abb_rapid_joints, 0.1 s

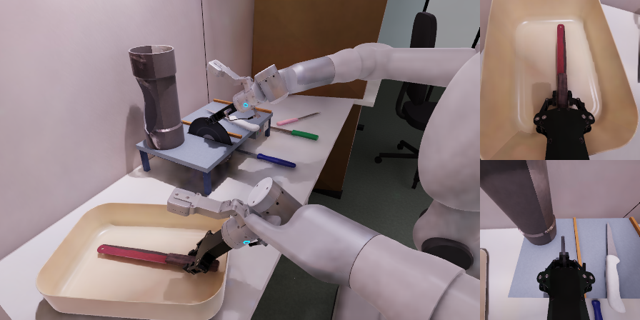R joints 88 -1 -96 -48 120 17 -54, 711 11 167, 81 -4 -58, -5 -100 0, 6. L joints -49 69 64 -100 -110 24 47, 527 393 33, 65 15 -75, 27 -96 4, 28. Camera 257 703 541, 38 -76 -54, -89 -45 0
T_ROB_R: MoveAbsJ [87.9,-0.7,-95.9,-48.4,120.3,16.8,-54.5], vmax, fine, tool0;
T_ROB_R: g_MoveTo 6.1;
T_ROB_L: MoveAbsJ [-49.3,69.3,64.0,-100.0,-109.9,24.0,46.8], vmax, fine, tool0;
T_ROB_L: g_MoveTo 28.0;

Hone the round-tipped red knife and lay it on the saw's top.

T_ROB_R: g_MoveTo 0.0;
T_ROB_L: MoveAbsJ [-50.6,72.0,61.6,-102.4,-113.8,24.4,45.2], vmax, fine, tool0;
T_ROB_L: g_MoveTo 0.0;
